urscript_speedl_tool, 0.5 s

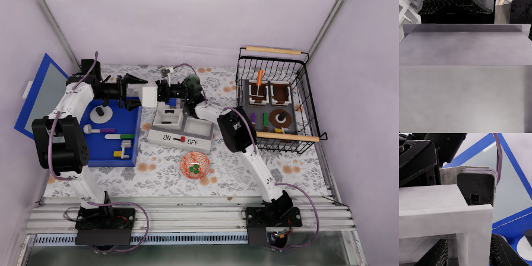R -182 723 598, -98 -17 -13, -20 53 82, 29. L -175 685 558, 94 25 21, 10 -83 55, 72. Camera 937, 3 87 50, 100 -4 0

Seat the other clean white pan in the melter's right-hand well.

speedl(in_tool([-0.001, -0.001, 0.002, 0.00, 0.00, 0.00]), a=5) # right
rq_move(173) # right
speedl(in_tool([-0.003, -0.001, 0.003, 0.00, 0.00, 0.00]), a=5) # left
rq_move(90) # left
